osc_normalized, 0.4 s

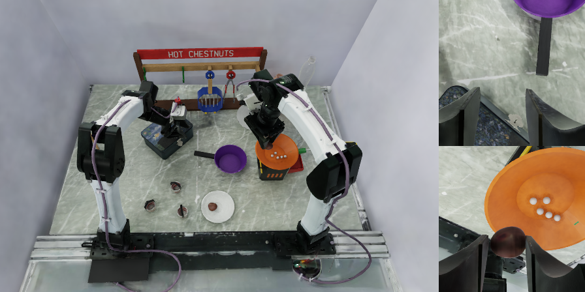R 288 -171 217, 10 6 -99, 59 -81 1, 31. L 392 108 130, -4 -87 -50, -99 10 -10, 40. Camera -175 17 953, 52 -4 -85, -2 -100 3

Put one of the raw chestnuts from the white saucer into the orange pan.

[0.172, -0.126, -0.051, 0.008, -0.069, -0.114, 0.63, 0.001, -0.001, 0.006, 0.000, 0.000, 0.000, 0.10]
